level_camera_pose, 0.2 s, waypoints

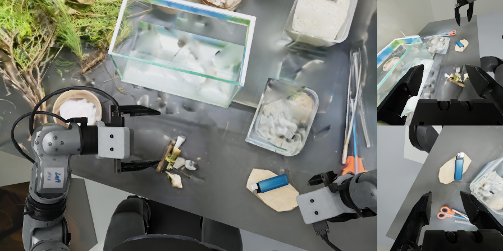R 278 729 -29, -19 97 -12, -31 6 95, 54. L -29 686 81, 92 39 9, 2 20 -98, 80. Camera 850, 5 99 15, 100 -5 0
R569682243481597488469506595054 L493672270592539509502520402080

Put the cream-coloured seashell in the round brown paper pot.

R569682243481597488469506595055 L502676265584553491475525407080
